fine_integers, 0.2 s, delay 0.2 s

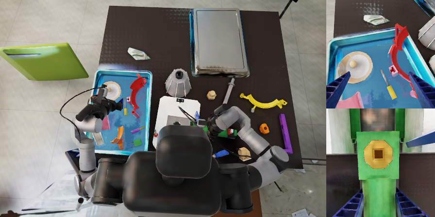R 319 -213 35, 3 27 -96, 99 -10 0, 48. L 437 323 218, 79 -22 -58, -26 -97 1, 103. Camera -47 22 1341, 35 2 -94, 4 -100 -1
31896,-21265,3531,-21829,-19690,-3051,4797,43698,32277,21833,26616,-3454,13739,10340

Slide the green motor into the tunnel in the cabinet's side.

31952,-20265,3547,-21816,-19682,-3047,533,43698,32277,21832,26616,-3454,13739,10340
